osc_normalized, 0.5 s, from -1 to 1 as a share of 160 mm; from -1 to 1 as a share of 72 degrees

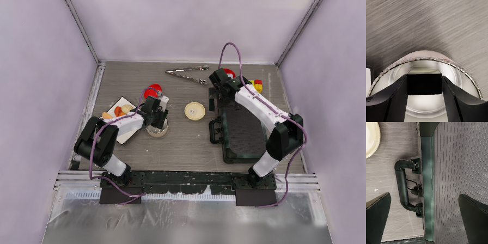R 309 -164 168, 42 -13 -90, -1 -99 14, 87. L 298 156 39, 52 -26 -82, -44 -90 1, 40. Camera -198 39 981, 47 -1 -88, 1 -100 1

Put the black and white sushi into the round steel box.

[0.006, 0.005, 0.010, 0.003, -0.005, -0.001, -1.00, -0.003, 0.003, -0.003, 0.001, 0.004, 0.000, 0.76]
